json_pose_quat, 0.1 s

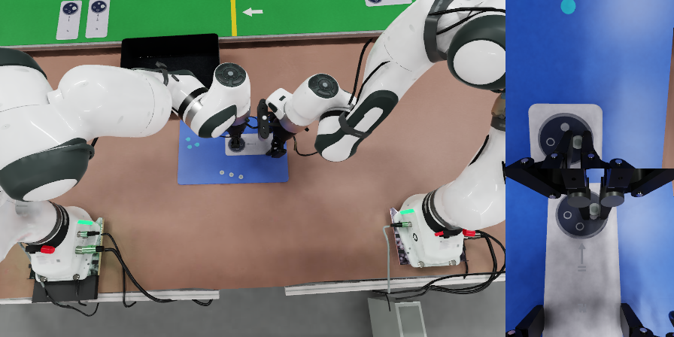R 256 -76 9, 0 33 -94, 100 1 0, 73. L 270 29 23, -1 1 -100, 100 0 -1, 12. Camera -158 -8 1029, 31 -1 -95, -4 -100 0
{"right": {"position": [0.256, -0.076, 0.009], "rotation": [0.120, -0.694, -0.700, -0.119], "gripper": 0.073}, "left": {"position": [0.270, 0.029, 0.023], "rotation": [0.008, -0.708, -0.707, -0.001], "gripper": 0.012}}

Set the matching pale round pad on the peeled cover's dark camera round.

{"right": {"gripper": 0.060}, "left": {"position": [0.271, 0.027, 0.018], "rotation": [0.005, -0.707, -0.707, 0.000], "gripper": 0.001}}
